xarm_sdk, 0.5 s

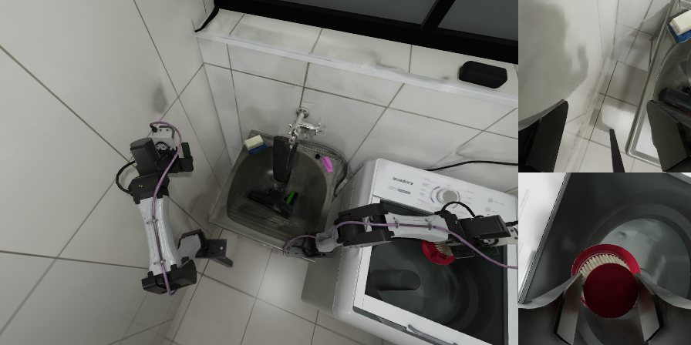R -3 -702 203, -4 -79 -61, -100 1 4, 58. L 273 273 302, 84 -1 -55, -1 -100 -1, 87. Camera -128 -37 970, 46 2 -89, 1 -100 -2
right.set_servo_cartesian([-2.9, -702.3, 203.4, 176.0, -52.3, -87.6])
right.set_gripper_position(564)
left.set_servo_cartesian([273.3, 273.5, 301.5, -179.4, -56.7, -1.1])
left.set_gripper_position(850)

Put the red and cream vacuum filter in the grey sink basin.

right.set_servo_cartesian([4.8, -695.1, 246.8, 176.0, -52.9, -85.6])
right.set_gripper_position(289)
left.set_servo_cartesian([273.3, 273.5, 301.6, -179.4, -56.7, -1.1])
